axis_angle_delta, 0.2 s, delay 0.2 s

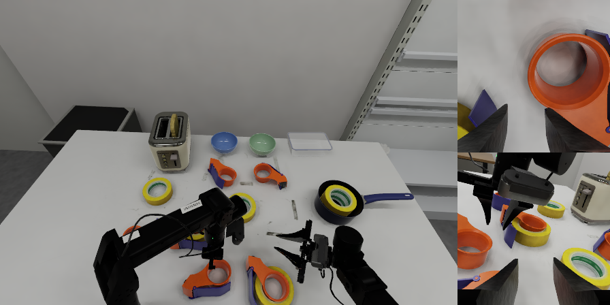R 206 -111 147, 32 93 -18, 94 -28 21, 30. L 193 86 85, -13 4 -99, -99 1 13, 32. Camera -65 38 802, 70 2 -72, 4 -100 2

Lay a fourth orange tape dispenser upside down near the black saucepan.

right position: 0.0 0.0 0.0; gripper: 3.2
left position: -0.4 -1.6 -0.4; rotation: -0.44 0.51 -0.74 1.1; gripper: 3.3
